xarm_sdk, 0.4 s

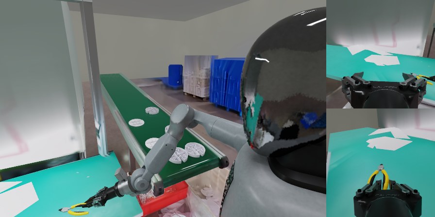R 696 -35 193, 78 46 -42, 47 -88 -9, 20. L 536 315 379, 93 -27 -26, -27 -96 1, 101. Camera 107 344 860, 41 -86 -31, -90 -43 0
right.set_servo_cartesian([695.6, -34.6, 193.3, -167.7, -64.5, 16.9])
right.set_gripper_position(171)
left.set_servo_cartesian([536.3, 315.0, 378.5, 178.9, -75.0, -14.8])
left.set_gripper_position(850)

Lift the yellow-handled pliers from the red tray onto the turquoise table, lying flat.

right.set_servo_cartesian([700.6, -32.7, 184.3, -167.2, -65.1, 15.8])
right.set_gripper_position(0)
